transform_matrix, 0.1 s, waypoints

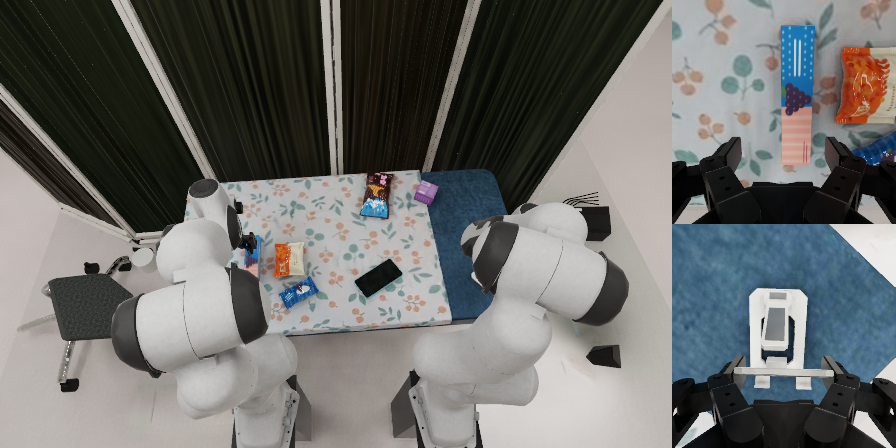R 349 -454 73, 2 -1 -100, -75 -66 -1, 67. L 390 340 154, 0 0 -100, 4 -100 0, 74. Camera -175 24 1226, 52 1 -85, -2 -100 -2
right matrix: 0.660 -0.751 0.018 0.349 -0.751 -0.660 -0.011 -0.454 0.020 -0.006 -1.000 0.073; gripper: 0.067
left matrix: 0.999 0.043 -0.003 0.390 0.043 -0.999 0.001 0.340 -0.003 -0.002 -1.000 0.154; gripper: 0.074

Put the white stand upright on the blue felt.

right matrix: 0.657 -0.753 0.016 0.348 -0.753 -0.658 -0.012 -0.456 0.019 -0.004 -1.000 0.073; gripper: 0.027
left matrix: 0.999 0.047 -0.001 0.390 0.047 -0.999 0.004 0.341 -0.001 -0.004 -1.000 0.154
